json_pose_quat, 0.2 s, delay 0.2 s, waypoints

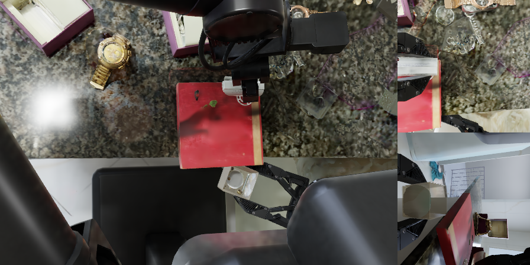R 104 -58 -37, 37 90 -22, 93 -38 0, 57. L 288 -44 57, -11 -34 -93, -99 -1 12, 32. Camera 150 194 693, 8 -22 -97, -2 -98 22
{"right": {"position": [0.104, -0.058, -0.037], "rotation": [0.348, -0.649, -0.436, -0.517], "gripper": 0.057}, "left": {"position": [0.288, -0.044, 0.057], "rotation": [0.164, 0.706, -0.684, 0.082], "gripper": 0.032}}

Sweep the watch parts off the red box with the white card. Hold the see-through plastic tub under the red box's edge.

{"right": {"position": [0.104, -0.066, -0.037], "rotation": [0.348, -0.650, -0.437, -0.516], "gripper": 0.015}, "left": {"position": [0.308, -0.044, 0.041], "rotation": [0.164, 0.706, -0.684, 0.080], "gripper": 0.000}}
